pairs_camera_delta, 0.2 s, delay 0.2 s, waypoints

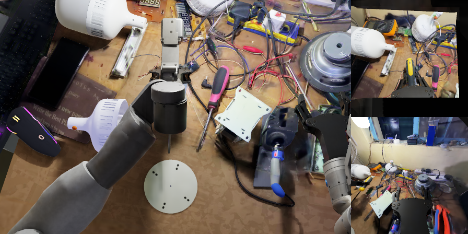R 288 -36 861, -6 -85 52, 100 -6 1, 72. L -9 -109 988, 2 -38 93, 100 3 -1, 30. Camera 1009, 0 -27 -96

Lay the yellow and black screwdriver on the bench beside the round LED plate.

L: position x=-1 y=+59 z=-19 rotation rx=+0.0 ry=+4.2 rz=+16.2 grip=-30
